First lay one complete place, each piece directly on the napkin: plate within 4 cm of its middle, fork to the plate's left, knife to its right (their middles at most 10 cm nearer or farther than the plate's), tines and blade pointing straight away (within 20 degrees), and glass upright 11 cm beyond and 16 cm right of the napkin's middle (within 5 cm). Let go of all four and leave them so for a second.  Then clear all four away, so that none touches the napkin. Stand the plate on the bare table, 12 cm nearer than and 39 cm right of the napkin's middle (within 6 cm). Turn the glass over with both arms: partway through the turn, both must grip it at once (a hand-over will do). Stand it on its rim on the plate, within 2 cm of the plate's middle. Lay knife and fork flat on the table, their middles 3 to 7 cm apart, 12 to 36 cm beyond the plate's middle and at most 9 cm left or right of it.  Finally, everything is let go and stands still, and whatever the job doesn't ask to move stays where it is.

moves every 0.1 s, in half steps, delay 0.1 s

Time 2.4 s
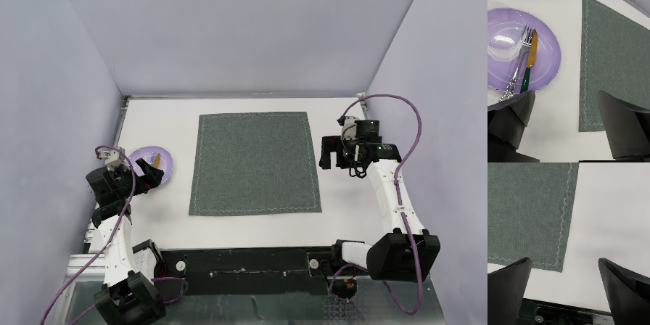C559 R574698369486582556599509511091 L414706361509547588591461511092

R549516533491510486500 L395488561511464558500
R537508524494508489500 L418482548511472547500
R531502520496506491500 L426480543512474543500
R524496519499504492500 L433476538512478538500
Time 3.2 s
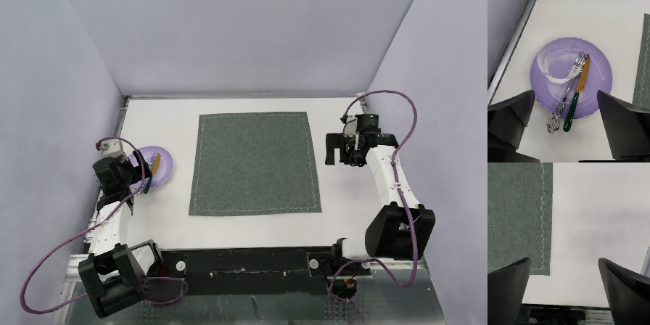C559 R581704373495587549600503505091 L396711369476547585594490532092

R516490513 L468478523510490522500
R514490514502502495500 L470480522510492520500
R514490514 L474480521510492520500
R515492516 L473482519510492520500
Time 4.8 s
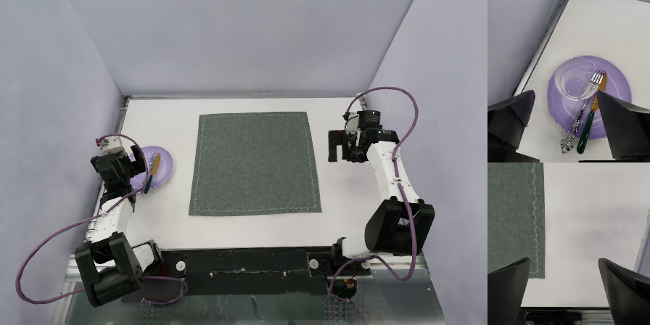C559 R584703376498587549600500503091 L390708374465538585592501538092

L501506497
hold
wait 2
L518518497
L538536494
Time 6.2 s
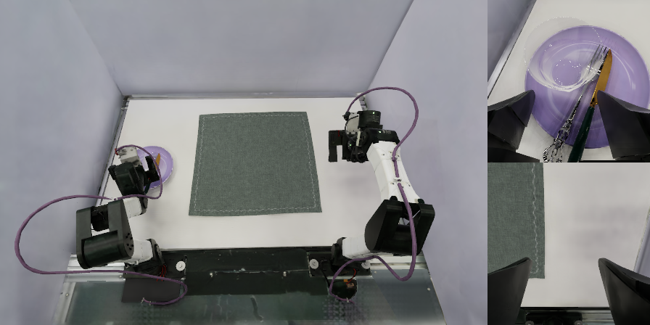C559 R584703376498587549600500503091 L394730375466545583593504536092

L485486544515496501500
L484482542515496499500
L484474542515496501500
L485474540513498500500
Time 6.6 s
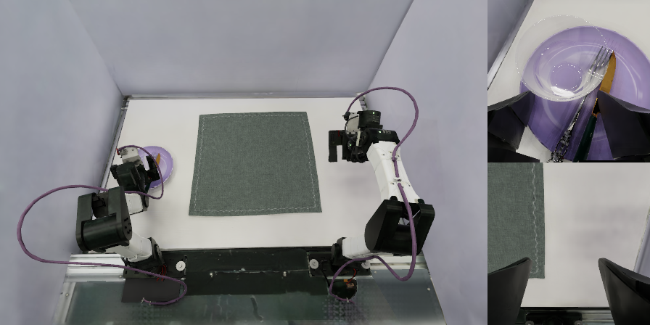C559 R584703376498587549600500503091 L393732378466544583593503536092

L485478540513498500500
L485480540513498500500
L487482539510498498500
L489478532510498498500
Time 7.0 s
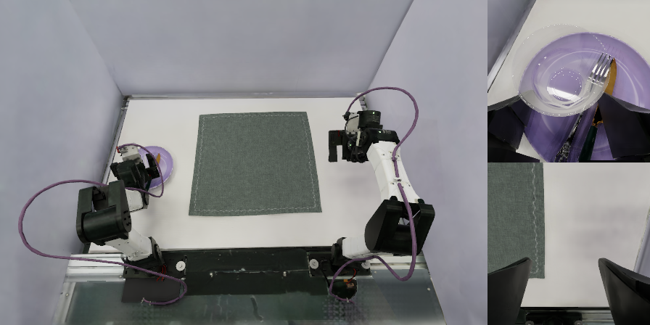C559 R584703376498587549600500503091 L393733381466543583593503537092

L492474529510498498500
L491476522510498498500
L493478522510498498500
L493478520510498498500
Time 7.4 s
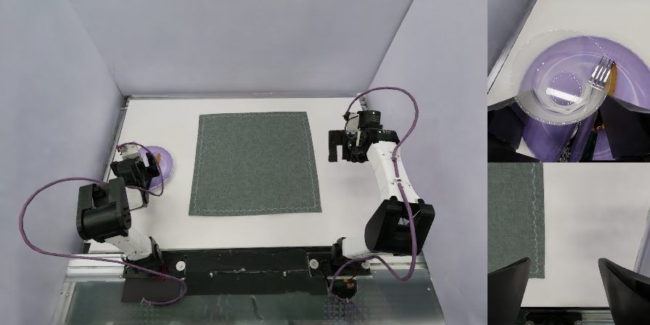C559 R584703376498587549600500503091 L392733382466543584593503537092

L493478522508498499500
L494480517507498497500
L496486512
L499496503
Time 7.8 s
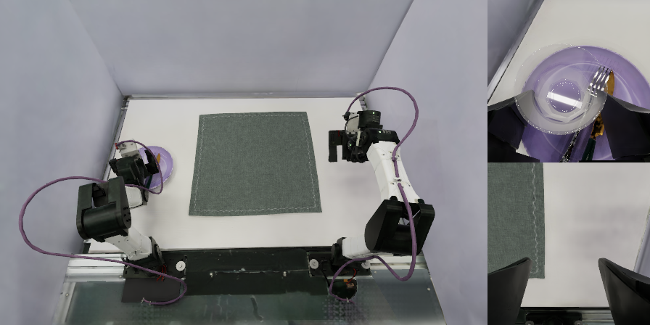C559 R584703376498587549600500503091 L392730385465539585593502537092

hold
hold
L499502498498500501494
L499502498498500501494
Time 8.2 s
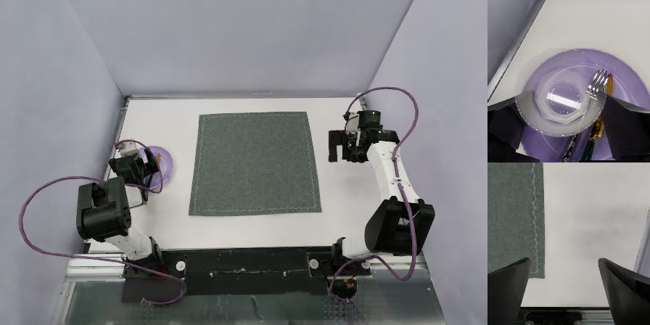C559 R584703376498587549600500503091 L392730385465539585593501538091

L499502498498500501488
L499502498498500501488
L499502498498500501488
L499502498498502501488
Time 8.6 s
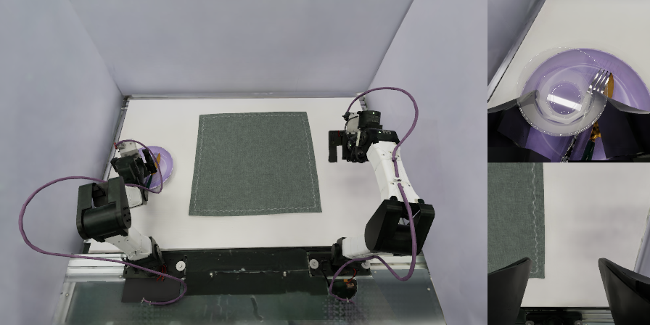C559 R584703376498587549600500503091 L392730385465539585593501538077

L499502498498502501488
L499502498498500501494
L499502498498500501494
L499502498498500501494
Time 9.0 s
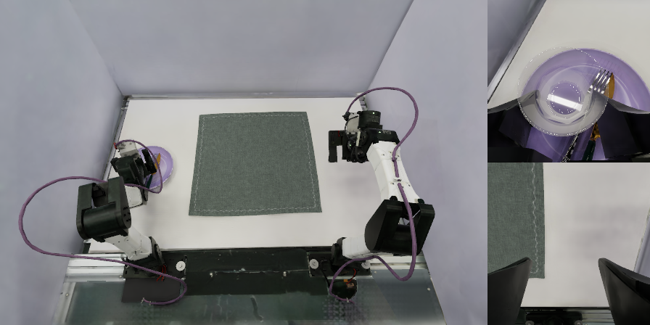C559 R584703376498587549600500503091 L391730385465539585593501538077

L502502499500500500504
L502472499
L500442500
L513408501500504500500
L523376510503506501500
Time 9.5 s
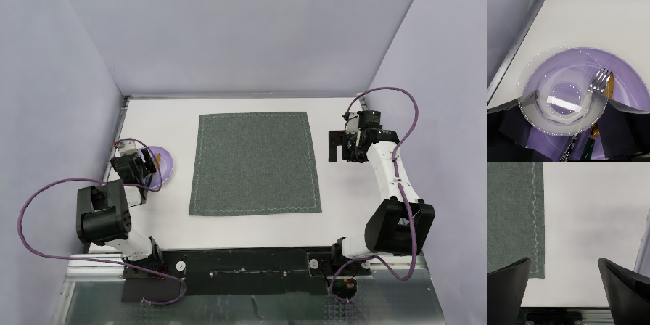C559 R584703376498587549600500503091 L392725384465541584593501538077

L551400517503512501500
L575444519497516499500
L596490517491520499500
L597510515490518497500
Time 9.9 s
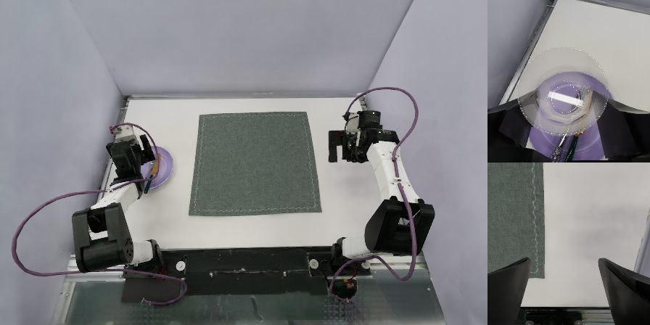C559 R584703376498587549600500503091 L400712388472539588595501530077

L591498521497514499500
L589488531504514499500
L564486527506508498500
L564490529506508498500
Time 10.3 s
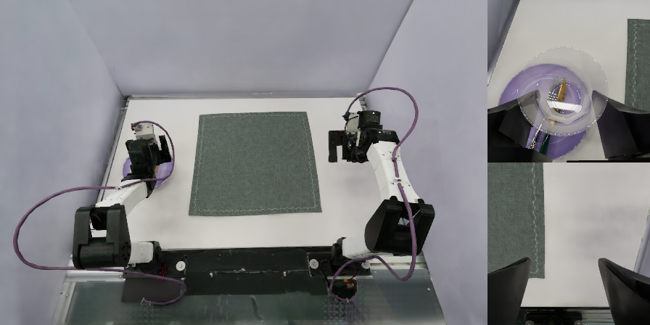C559 R584703376498587549600500503091 L415713390482542589598502518077

L568492528506508498500
L586490534506512498500
L571488531507510497500
L569486530507508497500
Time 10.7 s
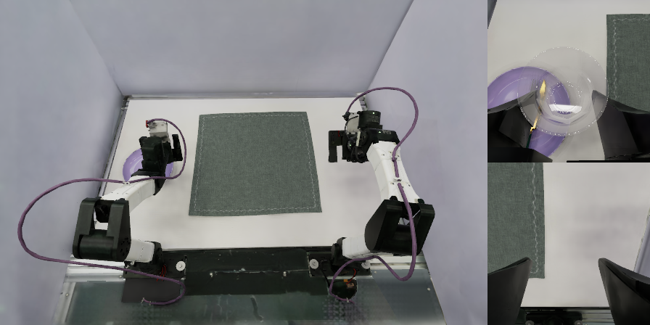C559 R584703376498587549600500503091 L426714393489543589599503510077

L570484531509508496500
L586482536509512496500
L574482532509510496500
L572482533509510496500
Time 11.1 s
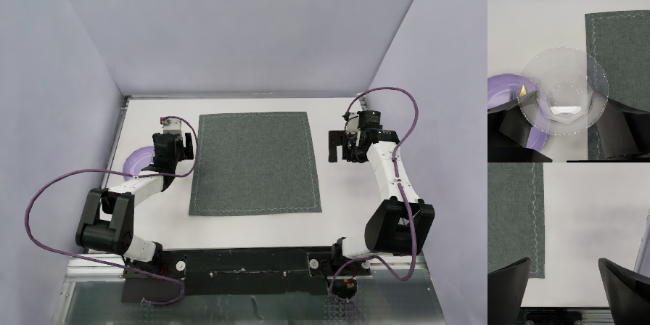C559 R584703376498587549600500503091 L437715396496544590600503502077

L575482534511510496500
L589482537511512496500
L576482531511510494500
L577478533511510494500
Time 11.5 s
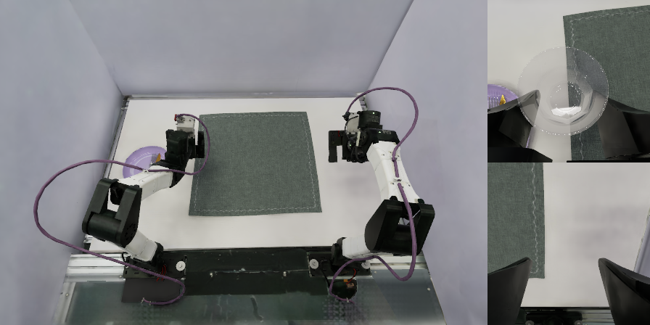C559 R584703376498587549600500503091 L449716399503545589600504494077

L577474535512510493500
L594476539512514493500
L582482529511512494500
L579484528511512494500
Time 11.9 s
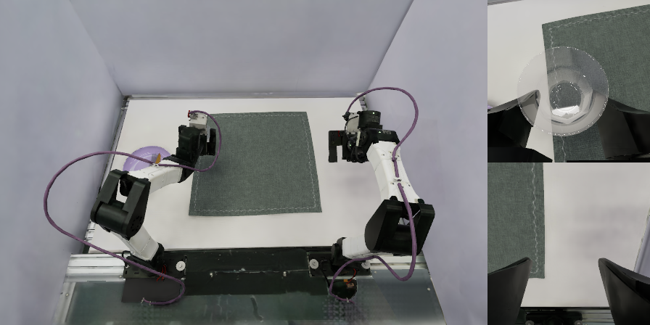C559 R584703376498587549600500503091 L460716403510544589599504487077

L582480531511512494500
L597478536511516494500
L584480530511514494500
L585484526508514493500
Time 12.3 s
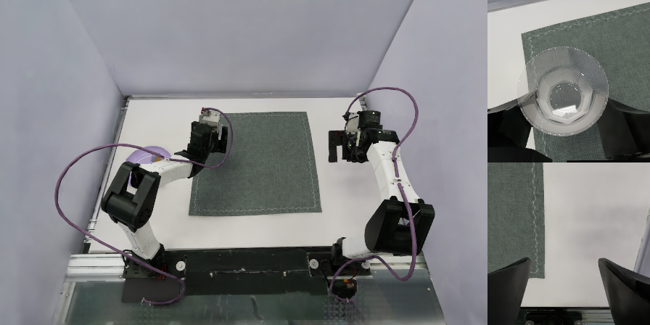C559 R584703376498587549600500503091 L471715407517543589598503480077

L586488523506516493500
L601486530506518493500
L589490520504518494500
L589494515503518497500
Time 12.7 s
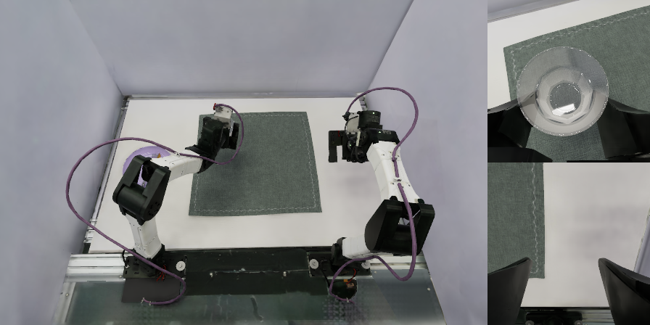C559 R584703376498587549600500503091 L482714412523541588597502474077

L589498515503518497500
L602496521503522497500
L587496516503518497500
L589498514501520497500
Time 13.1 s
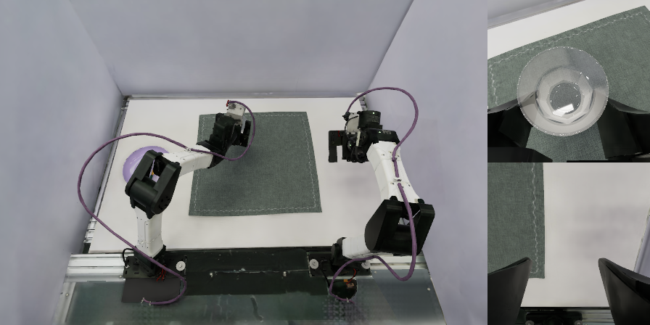C559 R584703376498587549600500503091 L493715415530541586594501467077

L589496514502520499500
L604496521504524499500
L588498512504520499500
L590502507502522499500
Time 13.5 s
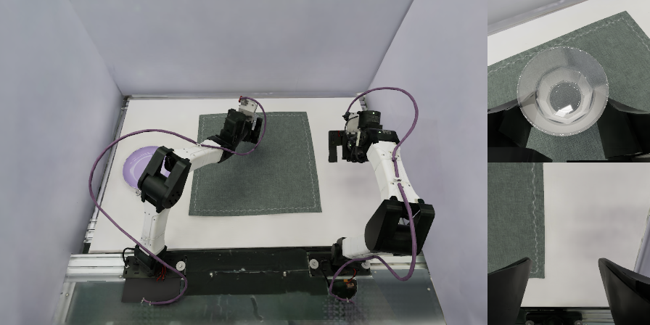C559 R584703376498587549600500503091 L505715419536541584592501460077

L591502508503522501500
L603496517502524499500
L589498509502522499500
L589502505500522500500
